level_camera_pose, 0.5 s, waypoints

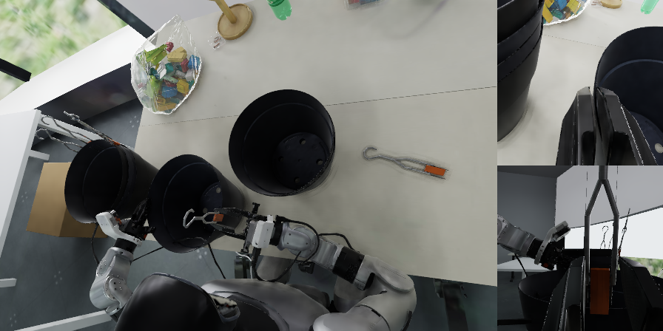R -319 509 51, -83 -50 25, 31 -4 95, 23. L -557 545 106, 9 38 92, 98 -18 -2, 3. Camera 718, -42 87 27, 90 44 0
R420627263417450525531496595023 L361636277509538592598482498003

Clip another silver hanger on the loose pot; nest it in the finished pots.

R420634264417451526532497595000 L361637276509539592598481498000
